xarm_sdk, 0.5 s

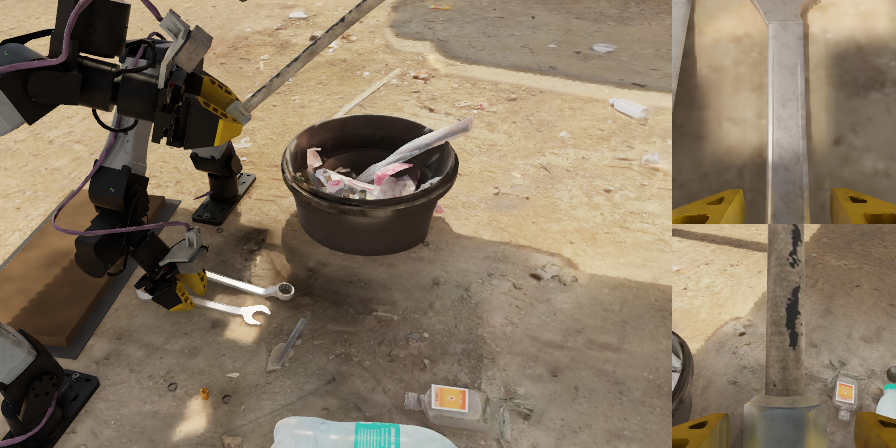R 239 -73 415, 90 33 -29, 36 -93 4, 50. L 88 -9 16, 65 -2 -76, -3 -100 0, 35. Camera 549 -677 743, -23 77 -59, 96 28 0
right.set_servo_cartesian([238.8, -72.8, 415.1, 173.0, -72.8, 27.8])
right.set_gripper_position(449)
left.set_servo_cartesian([88.4, -8.6, 15.6, 179.7, -40.3, -1.5])
left.set_gripper_position(317)

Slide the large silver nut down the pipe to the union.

right.set_servo_cartesian([215.5, -79.4, 426.0, 177.8, -74.1, 23.8])
right.set_gripper_position(454)
left.set_servo_cartesian([84.6, -8.8, 47.4, 180.2, -38.0, -1.9])
left.set_gripper_position(327)
